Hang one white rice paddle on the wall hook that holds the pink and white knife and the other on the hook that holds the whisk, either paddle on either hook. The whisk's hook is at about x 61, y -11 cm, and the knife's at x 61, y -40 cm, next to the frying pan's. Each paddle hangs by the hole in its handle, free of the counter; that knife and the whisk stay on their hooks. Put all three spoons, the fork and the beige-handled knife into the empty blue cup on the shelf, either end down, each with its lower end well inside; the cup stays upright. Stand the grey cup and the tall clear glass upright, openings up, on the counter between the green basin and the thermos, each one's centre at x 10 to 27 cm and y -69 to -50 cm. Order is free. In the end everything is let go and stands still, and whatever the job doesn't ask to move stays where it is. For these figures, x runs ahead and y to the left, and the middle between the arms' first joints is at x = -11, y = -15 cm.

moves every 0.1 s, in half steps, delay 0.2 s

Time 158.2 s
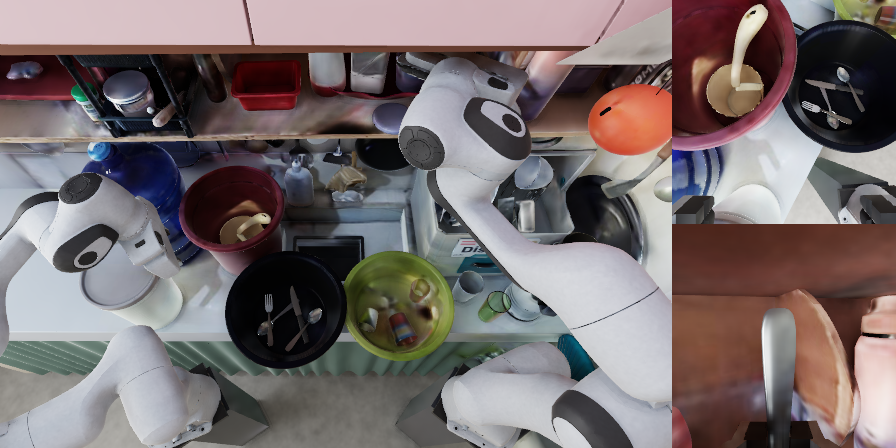C559 R558612413544510589589506455010e595644271 L398711362518598510550500413078e327692260

R496544510503500507500
R499558507502500510500
R500566504502500510500
R504562500502500510500
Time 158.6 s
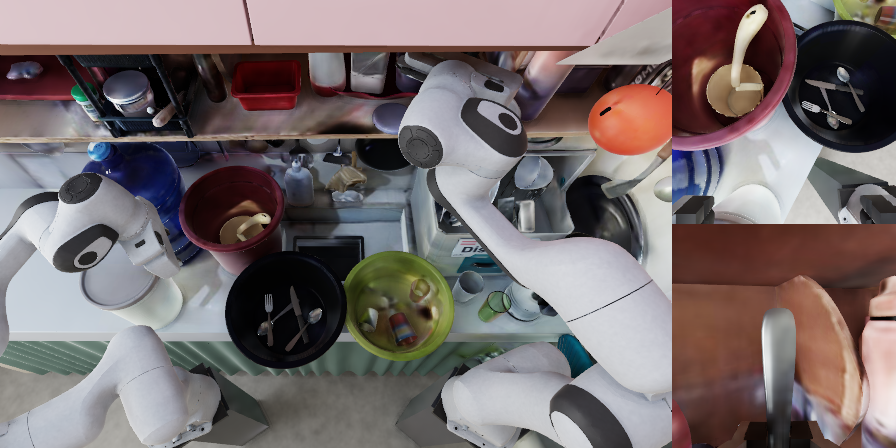C559 R558617415544512589589508455010e595644272 L398711362518598510550500413078e327692260

R506554498503500507500
R507534495505502507500
R507528495504502505500
R505522496504500505500
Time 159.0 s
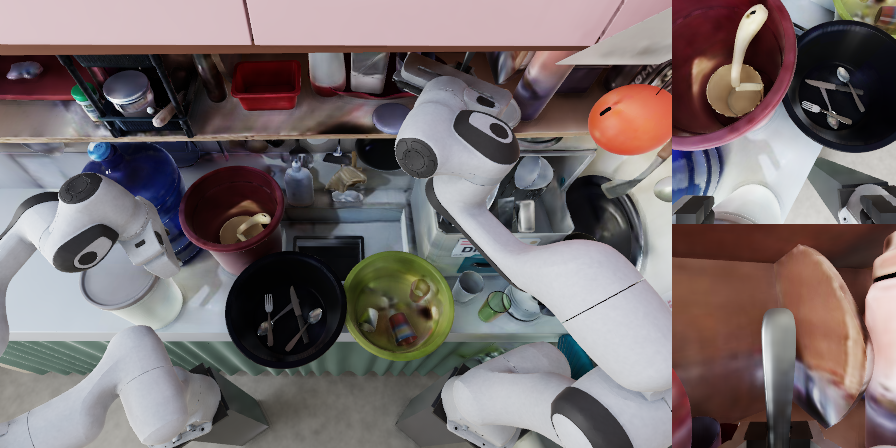C559 R558626416543515589589511455010e595644271 L398711362518598510550500413078e327692260

R506522498504500505500
R506520498504500505500
R506520499504500505500
R504520500504500505500
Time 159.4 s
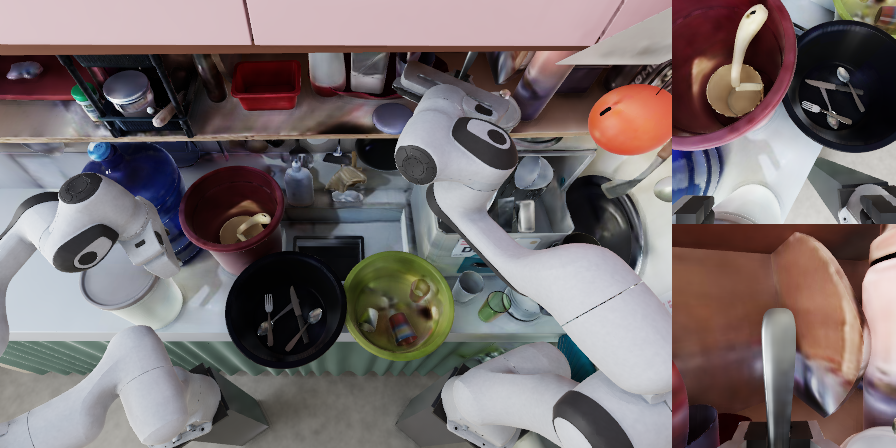C559 R558629415543515589589512455010e595644270 L398711362518598510550500413078e327692260

R504518500504500505500
R504512500504502505500
R504506500506502504500
R504502500505502502500
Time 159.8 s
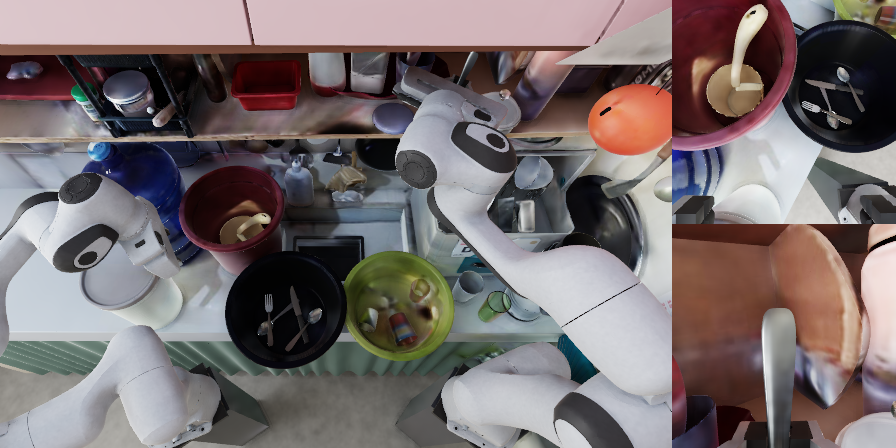C559 R558632415542516589589513455010e596644269 L398711362518598510550500413078e327692260

hold
hold
hold
hold
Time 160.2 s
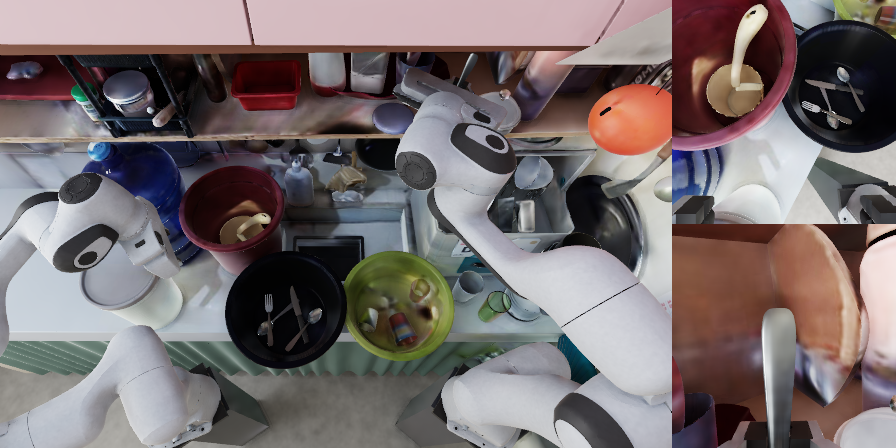C559 R558633415543516589588513455010e596644269 L398711362518598510550500413078e327692260

hold
hold
hold
hold
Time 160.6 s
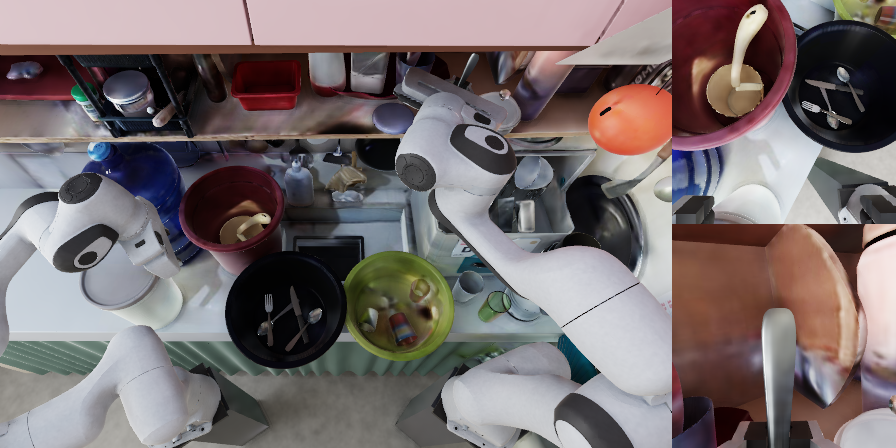C559 R559632415543515589588514455010e596644269 L398711362518598510550500413078e327692260

hold
R497500499500500500516
R497500499500500500516
R497500499500500500512
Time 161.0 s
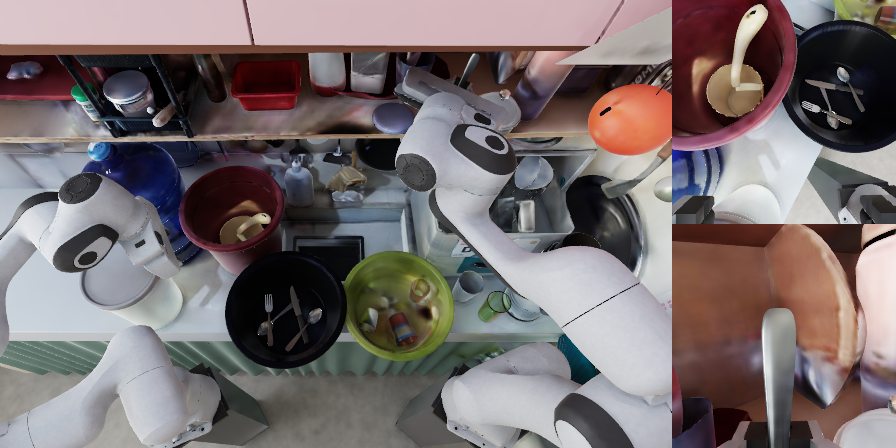C559 R559632415543515589588515455014e596644269 L398711362518598510550500413078e327692260

hold
hold
hold
hold
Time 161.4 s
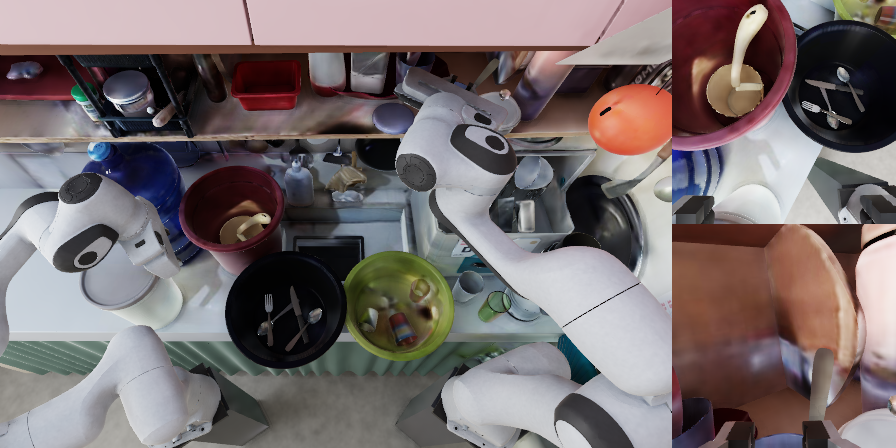C559 R559632415543515589588515455025e596644269 L398711362518598510550500413078e327692260

hold
R485486476
R475472452
R466458430
R473464436
R466472430490500496500
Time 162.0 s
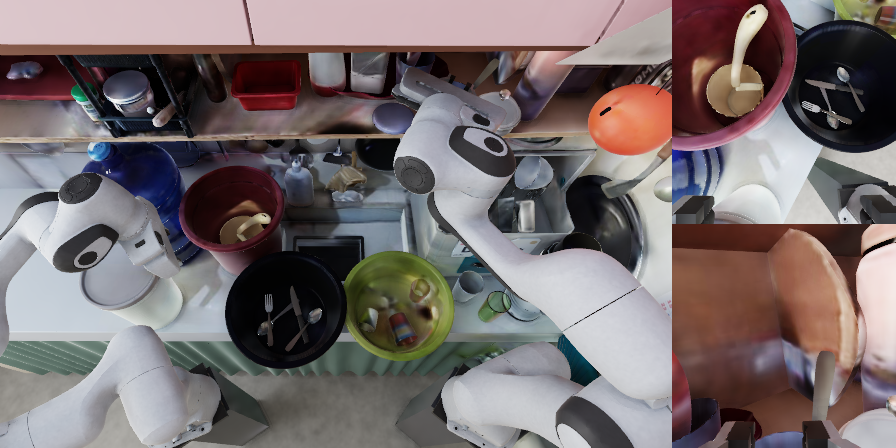C559 R556630412542513590589516456025e596645267 L398711362518598510550500413078e327692260

R461482429483500490500
R453488424477500486500
R463494444480500489500
R458506446473498483500
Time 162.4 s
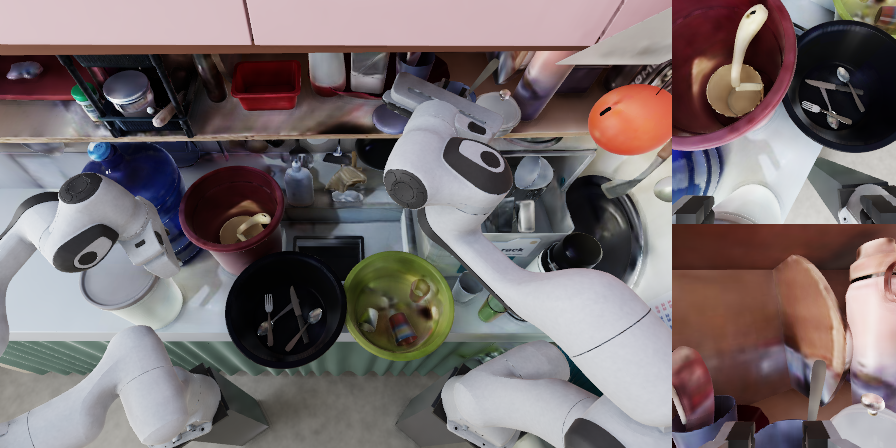C559 R550625401542514590589512457025e598646263 L398711362518598510550500413078e327692260

R451522451464496476500
R461522464467498479500
R453530466463496474500
R449536467460494472500
